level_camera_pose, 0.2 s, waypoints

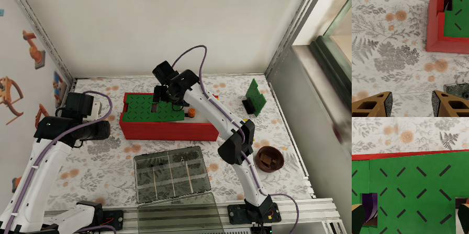R -16 679 530, -13 88 47, 99 16 -3, 92. L -271 640 357, -2 87 48, 100 0 5, 40. Camera 879, 1 84 54, 100 -1 0
R496670382487588547599516497092 L432660339498587548600500505040

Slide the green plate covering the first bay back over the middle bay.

R505664383488588546599514498093 L432660339498587548600500504040
